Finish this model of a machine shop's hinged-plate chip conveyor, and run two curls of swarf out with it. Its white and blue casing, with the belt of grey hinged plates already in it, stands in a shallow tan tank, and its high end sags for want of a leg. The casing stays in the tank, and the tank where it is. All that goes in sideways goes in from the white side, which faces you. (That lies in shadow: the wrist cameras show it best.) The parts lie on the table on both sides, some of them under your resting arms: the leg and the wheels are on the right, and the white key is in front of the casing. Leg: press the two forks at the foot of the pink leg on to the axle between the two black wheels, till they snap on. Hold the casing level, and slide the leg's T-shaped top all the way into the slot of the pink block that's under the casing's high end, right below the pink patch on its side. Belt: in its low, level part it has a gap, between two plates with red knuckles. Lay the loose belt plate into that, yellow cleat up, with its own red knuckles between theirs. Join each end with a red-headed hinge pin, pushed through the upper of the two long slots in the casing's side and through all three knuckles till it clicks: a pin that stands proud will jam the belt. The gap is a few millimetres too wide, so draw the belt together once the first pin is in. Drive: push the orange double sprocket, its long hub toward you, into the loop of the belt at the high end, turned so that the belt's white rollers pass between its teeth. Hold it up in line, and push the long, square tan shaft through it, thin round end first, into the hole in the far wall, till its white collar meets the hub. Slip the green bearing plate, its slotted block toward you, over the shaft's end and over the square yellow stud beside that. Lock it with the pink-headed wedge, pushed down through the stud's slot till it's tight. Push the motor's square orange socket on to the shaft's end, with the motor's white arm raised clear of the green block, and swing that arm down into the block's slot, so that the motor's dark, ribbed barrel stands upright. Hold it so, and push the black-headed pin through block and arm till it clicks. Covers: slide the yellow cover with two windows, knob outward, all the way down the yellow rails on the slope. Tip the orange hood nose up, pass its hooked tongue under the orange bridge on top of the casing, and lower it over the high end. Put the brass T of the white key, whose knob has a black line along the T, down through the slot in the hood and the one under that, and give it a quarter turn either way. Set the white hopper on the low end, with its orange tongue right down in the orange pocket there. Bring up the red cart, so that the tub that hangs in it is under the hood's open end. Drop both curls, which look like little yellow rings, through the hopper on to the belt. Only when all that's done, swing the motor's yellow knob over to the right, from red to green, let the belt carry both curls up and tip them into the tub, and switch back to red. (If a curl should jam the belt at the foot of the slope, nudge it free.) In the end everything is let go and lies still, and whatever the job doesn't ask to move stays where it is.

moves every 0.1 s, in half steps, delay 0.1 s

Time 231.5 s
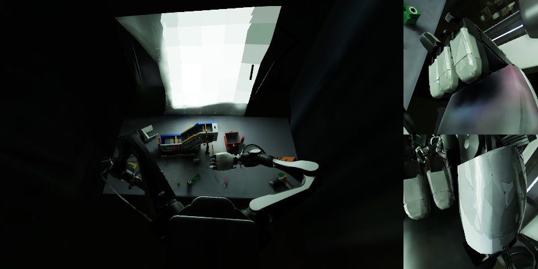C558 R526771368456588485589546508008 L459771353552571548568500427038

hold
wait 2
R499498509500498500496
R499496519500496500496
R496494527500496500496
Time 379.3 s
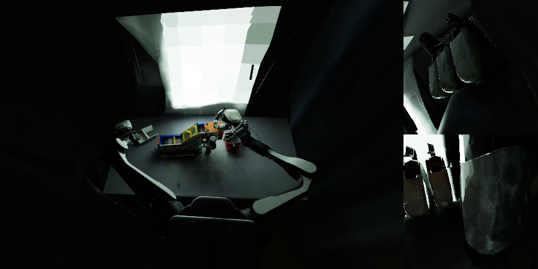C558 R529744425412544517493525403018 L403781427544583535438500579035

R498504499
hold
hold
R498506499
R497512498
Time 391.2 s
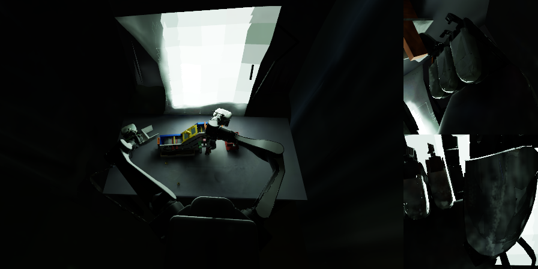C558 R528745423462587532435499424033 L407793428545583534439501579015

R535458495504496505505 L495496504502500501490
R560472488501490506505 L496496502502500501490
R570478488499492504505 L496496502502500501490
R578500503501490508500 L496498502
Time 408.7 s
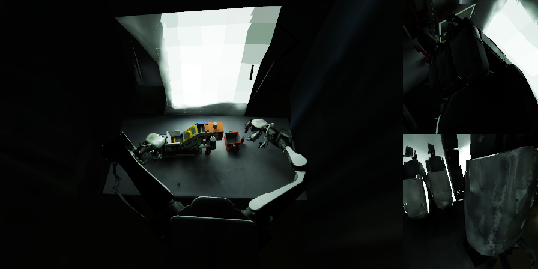C558 R581782429424565491512500401035 L453769387543590492537490592031

L517512437508518523500
L517508448502512514500
L523510443501514513500
L515512437507518522500
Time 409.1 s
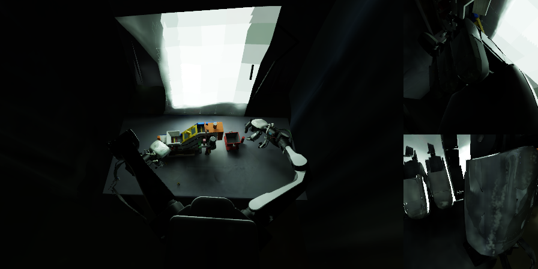C558 R581782429424565491512500401035 L454772378528596495548491587031

L518510447502512514500
L519510448502512511500
L514508449506514516500
L514510444502512514500
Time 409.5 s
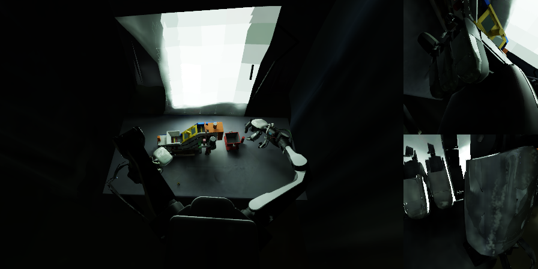C558 R581782429424565491512500401035 L456773369513599498558494581031

L516508463499506504500
L513506470499506504500
L508504471503508507500
L509504470501506506500
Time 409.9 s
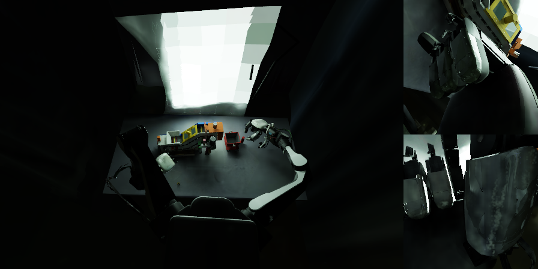C558 R581782429424565491512500401035 L457775363507600499563496578031

L509504472499504504500
L509502480499504504500
L507502483
L507502483499504502500
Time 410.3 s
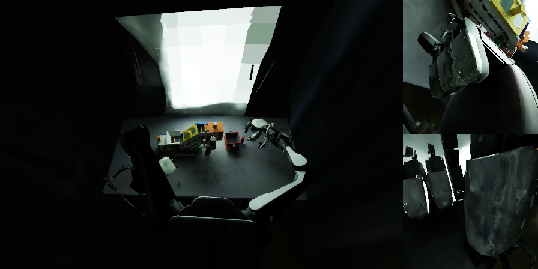C558 R581782429424565491512500401035 L458775359503600500565498576031

L506502485500504503500
L506500485500504503500
L506500485
L505500489
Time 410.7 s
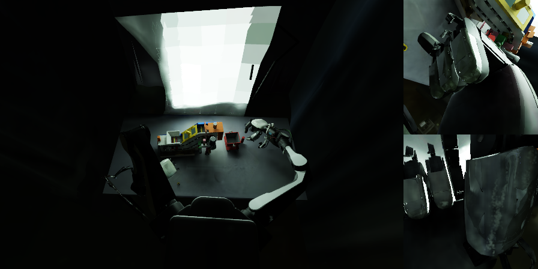C558 R581782429424565491512500401035 L458776357500600501567500574031

L506500495
L504500498
L502500497
L502498497
L504498498
hold
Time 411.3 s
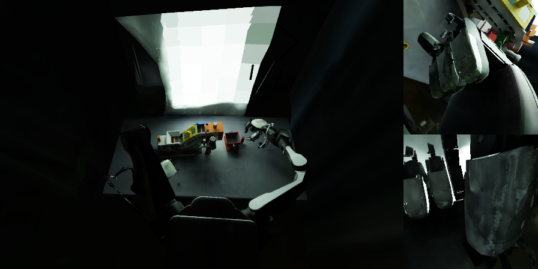C558 R581782429424565491512500401035 L458776356500600500567500574031

hold
hold
hold
R491516499
R484528499
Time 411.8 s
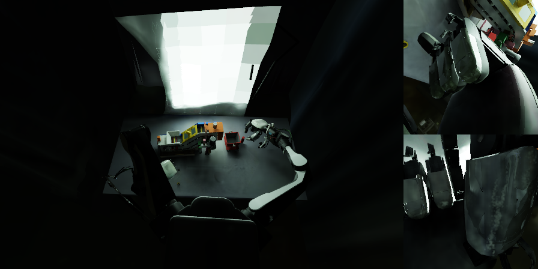C558 R581782429424565491512501401035 L459776356500600500567500574031

R479534495
R477532494
R485520494
R490514498
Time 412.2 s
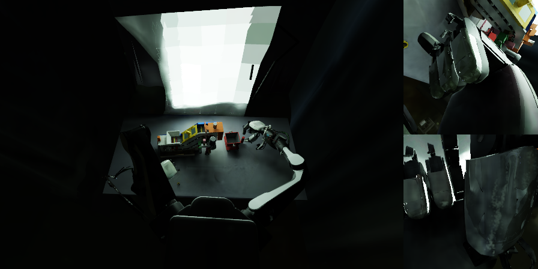C558 R578787428424565491512500401035 L459776356500600500567500574031

R490514498
R491514499
R488516496
R487516498
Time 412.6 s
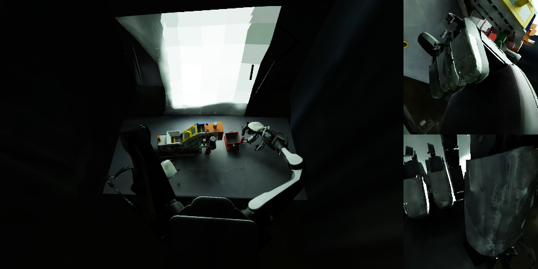C558 R577789428424565491512500401035 L459776356500600500567500574031

R488516499
R491510499499500502464
R496504499499500502464
R497500500502500501479
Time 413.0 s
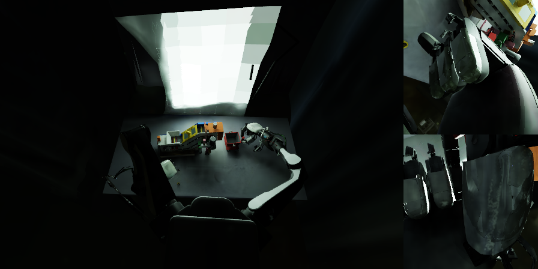C558 R576791428424565491512500401015 L459776356500600500567500574031

R499500502502500501490
R498500499500500500490
R498500499500500500490
hold
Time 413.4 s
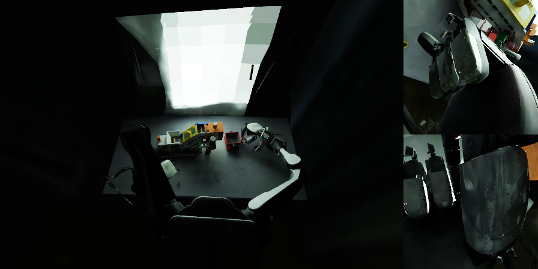C558 R576791428424565491512500401015 L459776356500600500567500574031

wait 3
R485500497500504500490
R470500491500510500490
R459500486499510502490
R454500482496506502490
R453500484497504500490
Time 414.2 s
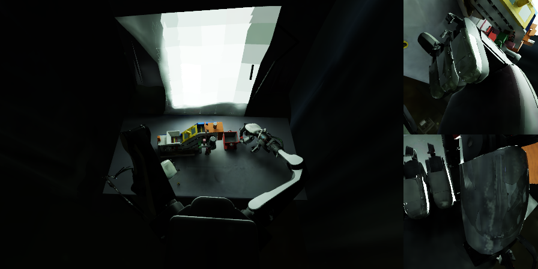C558 R572791428424565497505502400015 L459776356500600500567500574031

R453500487499504502490
R453500487
R454500490
R453498494
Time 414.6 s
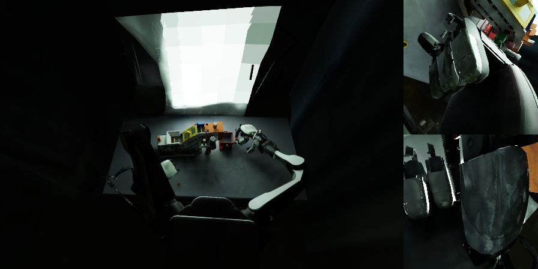C558 R564791427424565500502502400015 L459776356500600500567500574031

R452498496
R453500497498494503490
R458500497498492503490
R466500500
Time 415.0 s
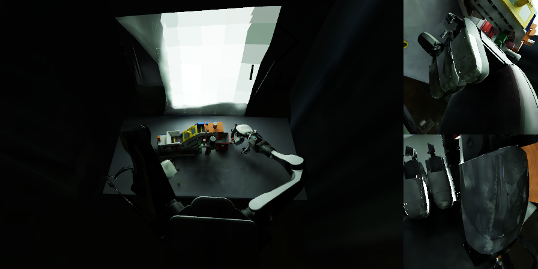C558 R557791426424565497505501400015 L459776356500600500567500574031

R478500500
R483500500499498502490
R484500501500496500490
R480498501
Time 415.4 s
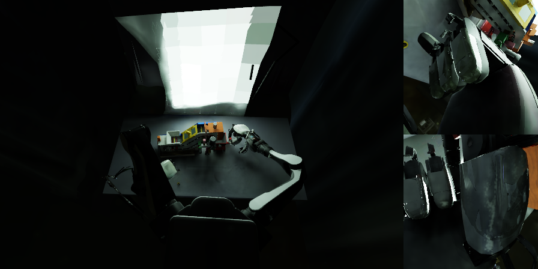C558 R554791426424565496506501400015 L459776356500600500567500574031

R477500501499496502490
R479500502499496502490
R484500501
R492500501
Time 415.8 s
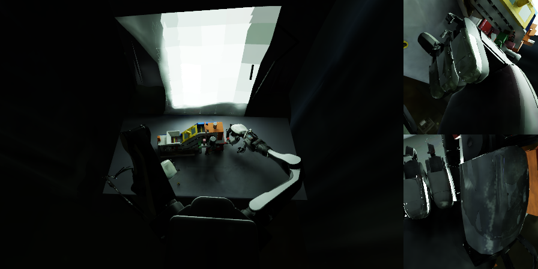C558 R550791426424565494509501400015 L459776356500600500567500574031

hold
hold
hold
hold
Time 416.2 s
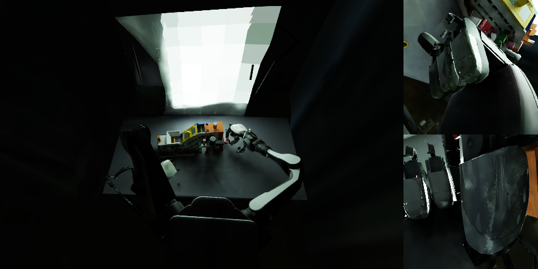C558 R550791426424565494509501400015 L459776356500600500567500574031

R500500500499500502528 L521520498500514500500
R500500500499498502528 L541540497500526500500
R500500500500500500520 L555552495497532498500
R502500501501500498513 L553556493497532498500
R514472500500500500509 L552554495498532499500
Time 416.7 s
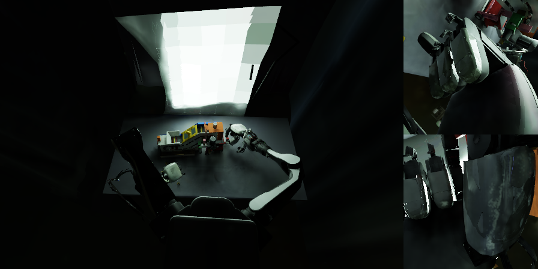C558 R550791427424565494508501400030 L468784356501600501581499559031

R530448502500500500507 L553554493497532500500
R533450506503502500505 L535536495499520502500
R540452501498508506505 L514518498500508500500
R541452490490510515500 L501506498
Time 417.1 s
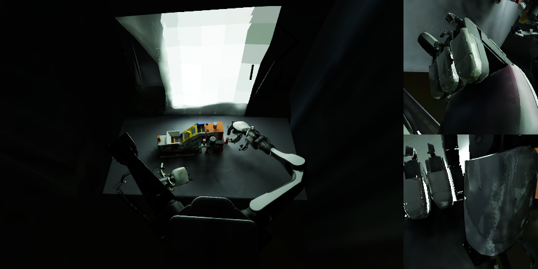C558 R554783427422562494508499400032 L476791354501600500589499546031

R541464483483514520500
R541474483482518522500 L496500502
R536486476480516522500
R531494470478516521500
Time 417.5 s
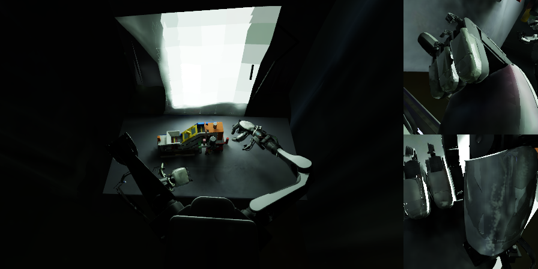C558 R559777423411546495499486401032 L476791355501600500589499546031

R531494470478516521500
R526494469478516524500
R528496471478516521500
R526496469477516523500
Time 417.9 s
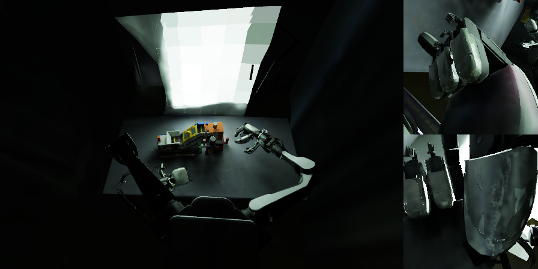C558 R563775418404528500491469405032 L476791355501600500589499546031

R525496471478516521500
R526496469478516521500
R523494470477516523500
R522494469475514522500
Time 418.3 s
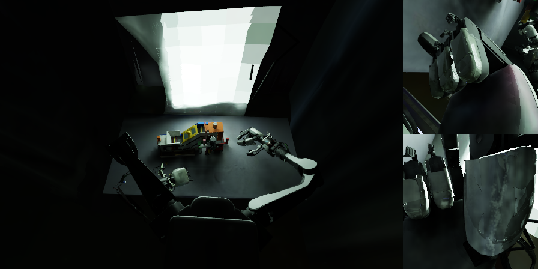C558 R566773413401510508488452413032 L476791355501600500589499546031

R522496469476514520500
R522496469478516521500
R521494470477516523500
R520494468475514522500
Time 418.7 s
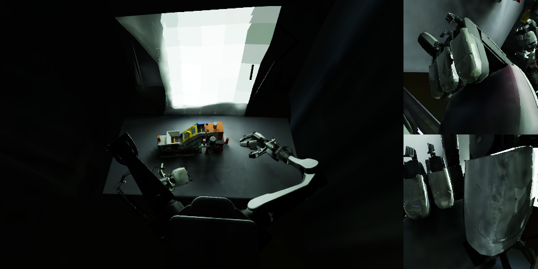C558 R569771408402495520488436424032 L476791355501600500589499546031

R519496469475514522500
R519496469475516522500
R519494469476516520500
R517494468475514522500
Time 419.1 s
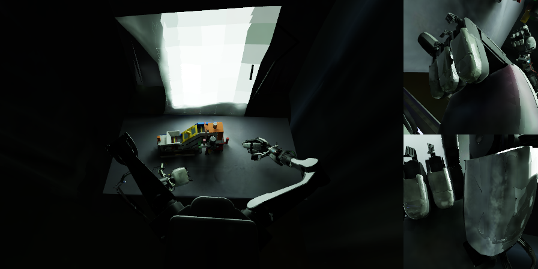C558 R572770403407482533493423437032 L476791355501600500589499546031

R516492470475514522500
R516494470476514520500
R516492470475516522500
R515492471474516523500
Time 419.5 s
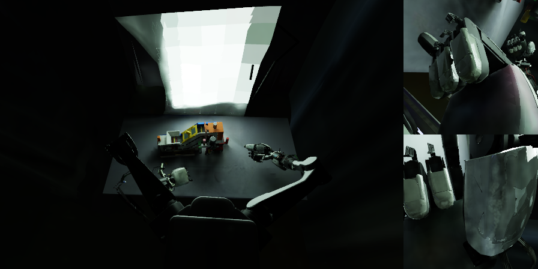C558 R575768399416473547501412452032 L476791355501600500589499546031

R513492470475514522500
R513492470477514523500
R513492470475514522500
R513492470475516522500
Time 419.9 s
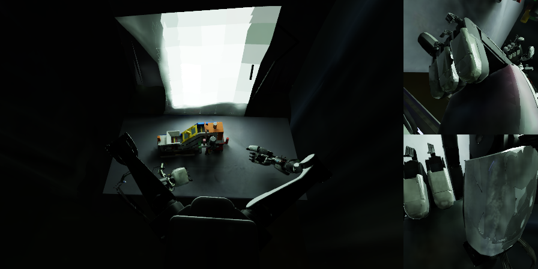C558 R578765395428469562513406467032 L476791355501600500589499546031

R512492472475516522500
R512492472474514523500
R512492472475514522500
R512490472475514522500
